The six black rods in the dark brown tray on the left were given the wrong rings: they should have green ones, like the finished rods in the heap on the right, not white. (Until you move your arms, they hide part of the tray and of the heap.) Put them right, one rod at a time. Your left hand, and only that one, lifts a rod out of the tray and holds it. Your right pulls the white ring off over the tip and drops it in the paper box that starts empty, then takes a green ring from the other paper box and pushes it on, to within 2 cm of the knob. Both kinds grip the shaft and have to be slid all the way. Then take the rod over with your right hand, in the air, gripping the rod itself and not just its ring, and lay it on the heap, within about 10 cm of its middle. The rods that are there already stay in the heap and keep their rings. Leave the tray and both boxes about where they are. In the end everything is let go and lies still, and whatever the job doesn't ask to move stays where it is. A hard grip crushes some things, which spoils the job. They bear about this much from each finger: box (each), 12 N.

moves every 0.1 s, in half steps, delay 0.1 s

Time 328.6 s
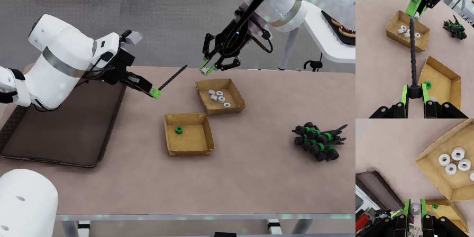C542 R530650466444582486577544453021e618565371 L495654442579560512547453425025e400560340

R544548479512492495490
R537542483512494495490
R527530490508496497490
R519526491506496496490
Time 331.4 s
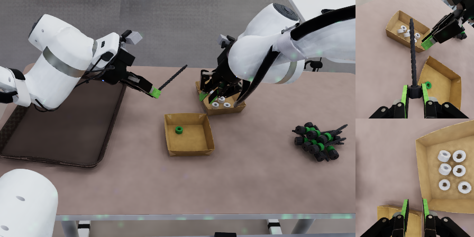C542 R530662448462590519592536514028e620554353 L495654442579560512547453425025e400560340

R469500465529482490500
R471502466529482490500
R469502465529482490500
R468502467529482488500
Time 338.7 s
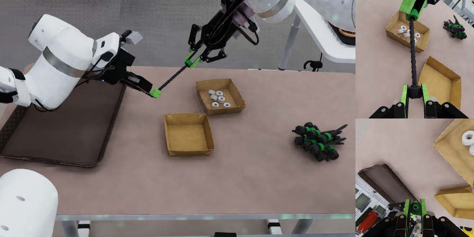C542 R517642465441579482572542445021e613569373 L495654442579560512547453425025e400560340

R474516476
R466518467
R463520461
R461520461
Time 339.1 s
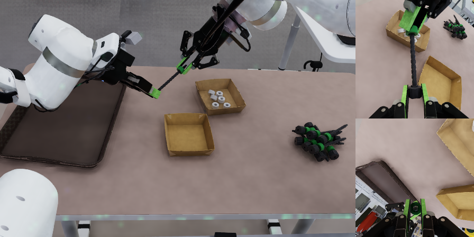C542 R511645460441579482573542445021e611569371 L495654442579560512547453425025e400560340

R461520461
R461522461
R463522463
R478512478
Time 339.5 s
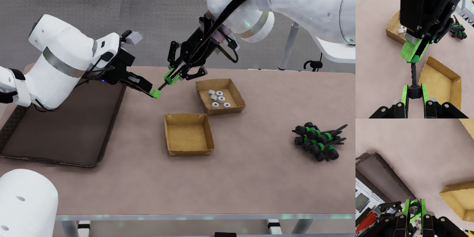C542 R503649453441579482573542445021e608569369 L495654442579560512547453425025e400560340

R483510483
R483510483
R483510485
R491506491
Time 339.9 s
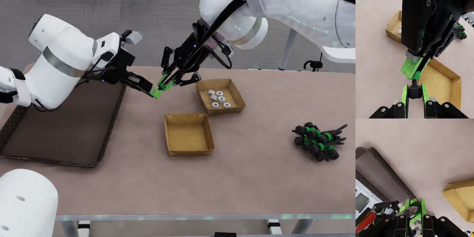C542 R499651448441579482573542445021e607569367 L496654442579560512547453425025e400560340

R498502498
R498502498502500500514
R500502498502500500509
R504500502508504495509
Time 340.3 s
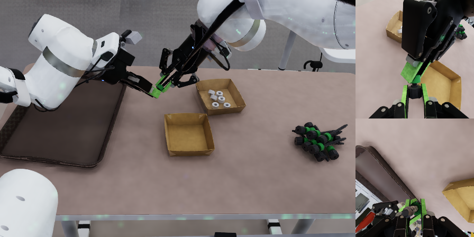C542 R498652447441579483573542445021e606569367 L495654442579560512547453425025e400560340

R508496505515508489500
R512492505521512484500
R514492505521514482500
R515498507517512485500
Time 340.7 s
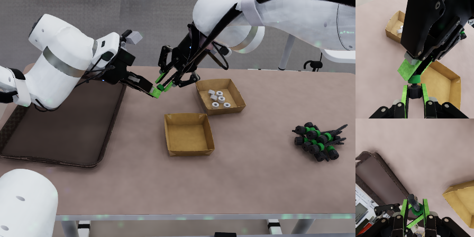C542 R499651449447585495572542445030e606566363 L496654442579560512547453425025e400560340

R514496507517510487500
R515494509519510485500
R512494505517510487500
R508496501511506491470
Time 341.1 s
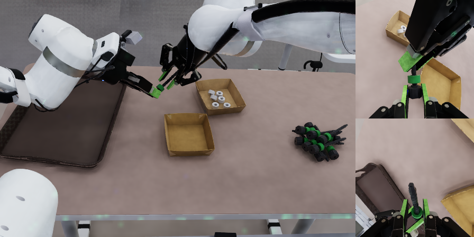C542 R501650451456589510573542445030e605564358 L495654442579560512547453425025e400560340

R512500505509504493470
R508498503504504496473
R502498498502502500482
R504498500502500500491
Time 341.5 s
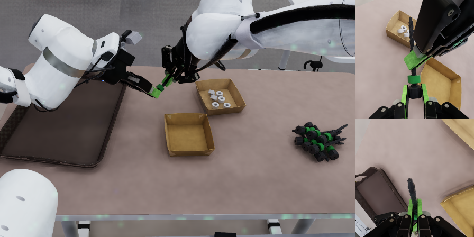C542 R502650451460590515573541445009e605563356 L495654442579560512547453425025e400560340

R504498500502500500492
R504498500502500500492
hold
hold
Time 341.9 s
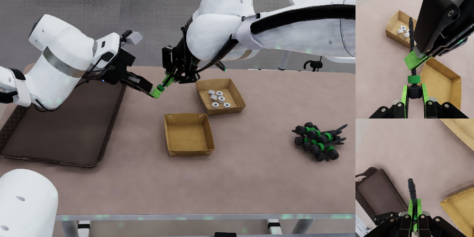C542 R502650451460590515572542445008e605563356 L496654442579560512547454425025e400560340

hold
hold
L496498500500498500514
L494498500500498500510
R510496507498500500492 L473488492500500500510
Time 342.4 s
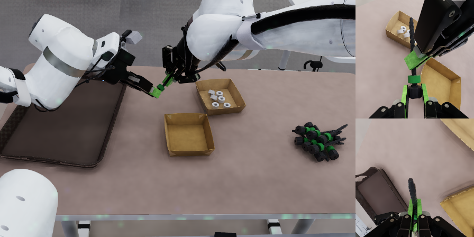C542 R502649451459590516572542445008e605563356 L495654443579560513548453426029e400559339

R515492513 L459478483
R531486520492500499492 L447466482
R542484523490500499492 L449462484
R553490512488500499492 L451460486
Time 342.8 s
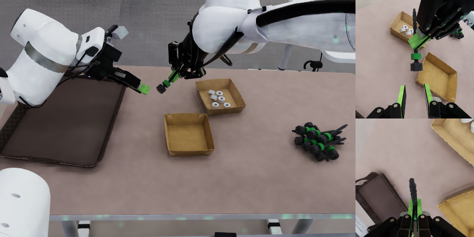C542 R507648455460591514572540443008e607562356 L486649441579560513548453426035e398558332

R552496498490500501492 L449458486
R556504480490500501492 L469474490
R560504477490500501492 L490488493
R562506475490500499492 L508500499
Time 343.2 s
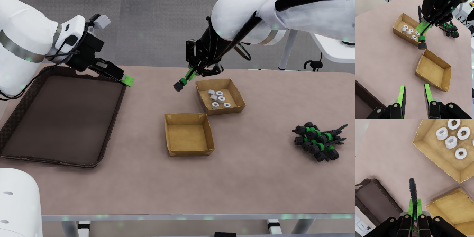C542 R520647455461592507572536440008e613558356 L477642439579560513547453426035e397556324

R560504477490500499492 L504500500
R560506477490500499492
R560504479490500501492
R560504479490500501492
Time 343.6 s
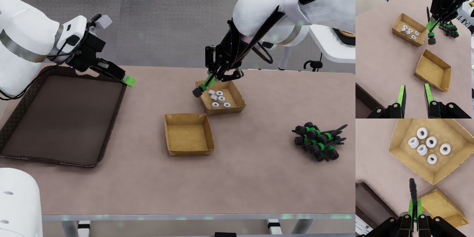C542 R534648450462592501571531437008e620554353 L478642439579560512547453426035e397556324

R560506477490500501492
R560506477490500499492
R560504477492500499492
R560502479492500499492
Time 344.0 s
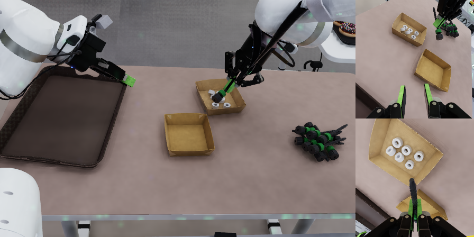C542 R547649446462592495571526434008e627550350 L478642438579560512547453425035e397556324

R562504479490500501492
R562506479490500501492
R560504479490500501492
R558504476492500499492
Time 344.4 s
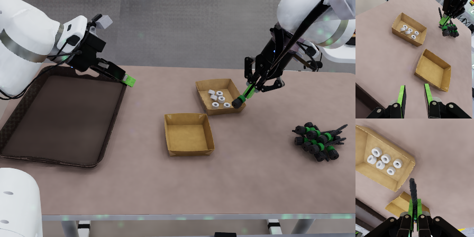C542 R561650442462592490570521432008e633548347 L478642438579560512547453425035e397556324

R560502479492500499492
R562504479492500499492
R562504479490500499492
R562504481490500499492
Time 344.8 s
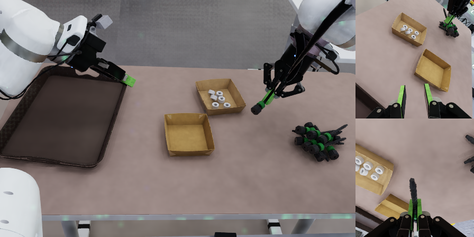C542 R574651437463591484570516430008e639546343 L478642438579560512547453425035e397556324

R562502481490500499492
R562502479492500499492
R560502479492500499492
R560502479492500501492
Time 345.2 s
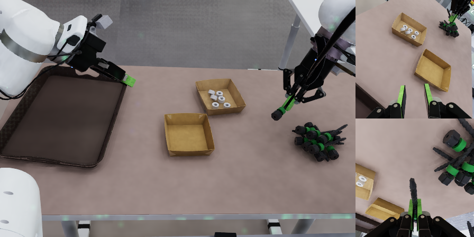C542 R588652433463590478569511429008e643546341 L478642438579560512547453425035e397556324

R562504481490500501492
R564504481490500499492
R560506482492500499492
R531502490
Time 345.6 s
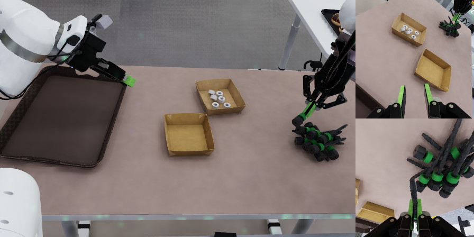C542 R601654429463589473568506427008e647545339 L478642438579560512547453425035e397556324

R529506490496500500492
R529510488494500500492
R537512489494500500492
R520506498
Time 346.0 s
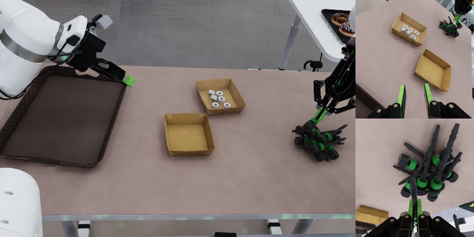C542 R607655426463588470568503427008e648545339 L478642438579560512547453425035e397556324

R510504499496500500492
R512508497
R518508497
R514506497498498500492
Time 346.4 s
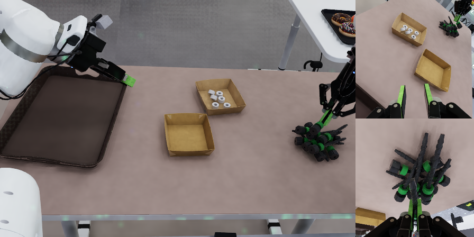C542 R612657425463587468568502426008e649545339 L478642438579560512547453425035e397556324

R510504497
R510506499
R512506499498500500492
R510506499
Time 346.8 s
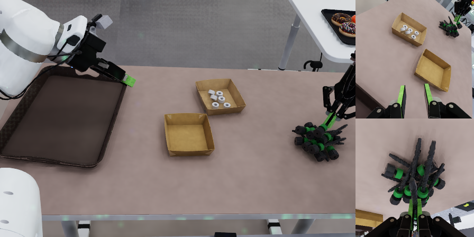C542 R615658424463587467568501427008e649545339 L478642438579560512547453425035e397556324

R506504502
R502502502
hold
hold
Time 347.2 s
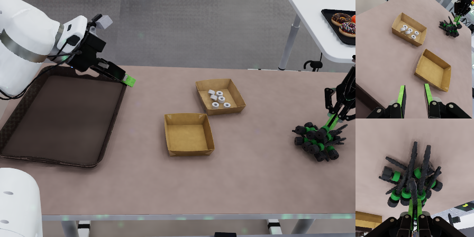C542 R616659424463587467568500426008e649545340 L478642438579560512547453425035e397556324

hold
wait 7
R500506500
R500510500
R500512500
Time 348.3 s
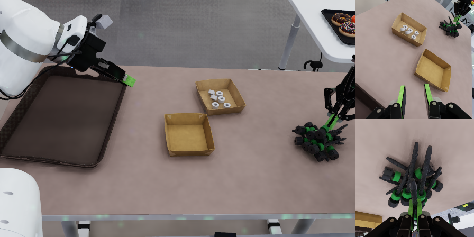C542 R616660424463587466568500427008e648545340 L478642438579560512547453425035e397556324

R498512502
R498514502
R500514500
R500514500
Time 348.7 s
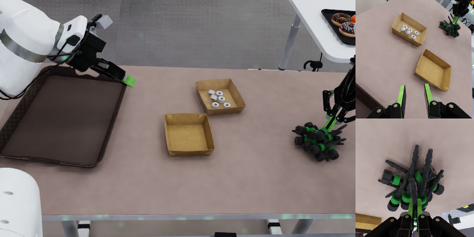C542 R616662424463587466568500427008e648546341 L478642438579560512547453425035e397556324

R500514500
R502516500
R500500500
R500500500
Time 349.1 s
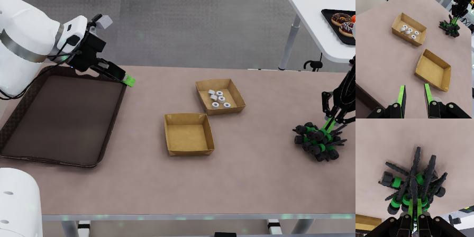C542 R616663424463586466568500427008e647546342 L478642438579560512547453425035e397556324

hold
hold
hold
R502500498500500500514
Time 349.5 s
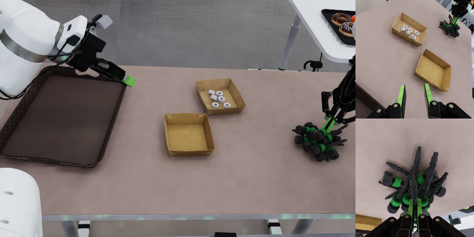C542 R615663425463587466568500427008e647546342 L478642438579560512547453425035e397556324

R502500500500500500511
R502492500500500500511
R500484500
R500458498
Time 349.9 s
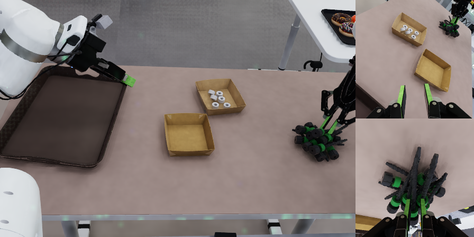C542 R616662425463587466568500427019e647546341 L478642438579560512547453425035e397556324

R500440498
R500426498
R500426498
R500424500498500500515
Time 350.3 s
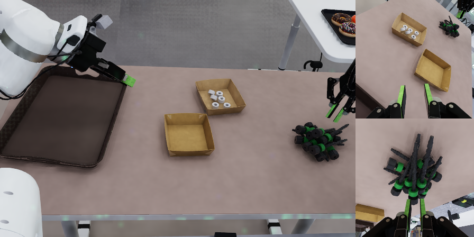C542 R616650425463587467568501427019e651545337 L478642438579560512547453425035e397556324

R500418500498500500515
R500450500500500500513
R500486498
R500510498
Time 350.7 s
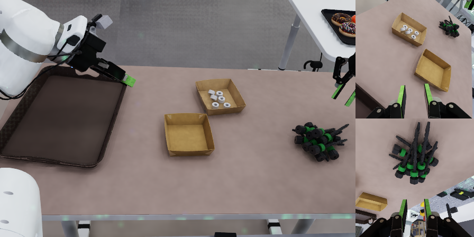C542 R616637425463587466568501427034e653544333 L478642438579560512547453425035e397556324

R498504502
hold
hold
hold
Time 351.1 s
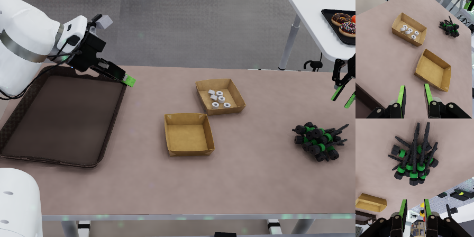C542 R616638425463587466568501427034e653544333 L478642438579560512547453425035e397556324

hold
hold
hold
hold
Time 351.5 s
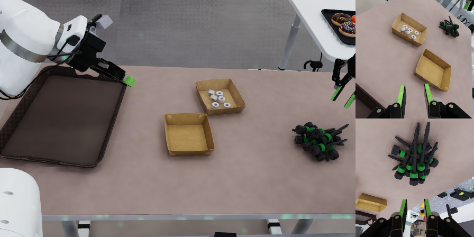C542 R616638425463587466568501426034e653544333 L478642438579560512547453425035e397556324

hold
hold
hold
hold
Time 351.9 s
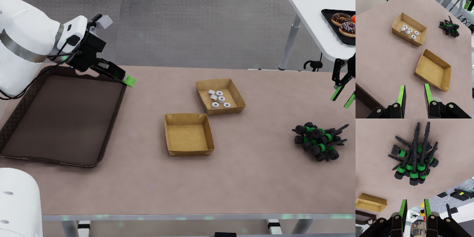C542 R616638425463587466568501427034e653544333 L478642438579560512547453425035e397556324

hold
hold
hold
hold
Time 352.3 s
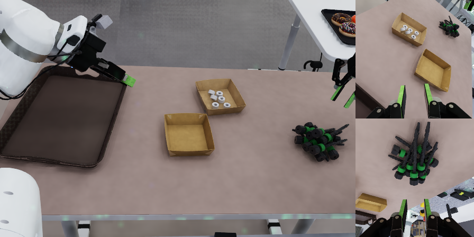C542 R616638425463587466568501427034e653544333 L478642438579560512547453425035e397556324

done
